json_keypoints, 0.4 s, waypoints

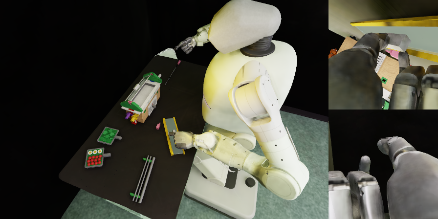R 443 -420 216, 36 92 14, -51 7 86, 24, tips -31 -80 198, -27 -108 198, -15 -76 100, 4 -80 92, 22 -87 79. L 265 170 26, 42 -49 -76, 81 57 8, 26, tips -33 87 194, -32 119 193, -12 79 98, 5 80 91, 24 86 80. Camera 148 690 863, 22 -61 -76, -94 -34 0
{"right": {"points": [399.4, -530.6, 199.0, 454.0, -421.5, 197.0, 431.7, -418.5, 234.7], "thumb": [-31.1, -80.3, 198.3], "index": [-27.1, -108.1, 197.6], "middle": [-15.5, -75.8, 99.6], "ring": [3.7, -80.2, 92.2], "little": [22.1, -87.1, 79.2]}, "left": {"points": [215.1, 229.2, 117.6, 284.3, 183.7, 27.8, 246.6, 157.1, 24.1], "thumb": [-33.4, 86.7, 194.1], "index": [-31.8, 119.4, 193.1], "middle": [-12.2, 79.2, 97.7], "ring": [5.3, 80.2, 91.3], "little": [24.5, 85.7, 80.5]}}

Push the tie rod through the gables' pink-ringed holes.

{"right": {"points": [399.1, -530.3, 199.2, 454.4, -421.4, 195.9, 430.9, -418.1, 235.7], "thumb": [-30.8, -81.2, 197.9], "index": [-27.0, -107.9, 197.5], "little": [22.0, -87.3, 79.1]}, "left": {"points": [222.0, 221.8, 106.5, 292.1, 176.8, 16.8, 253.1, 149.3, 12.9], "index": [-31.7, 119.3, 193.0], "middle": [-12.3, 79.3, 97.6], "ring": [5.3, 80.3, 91.1]}}
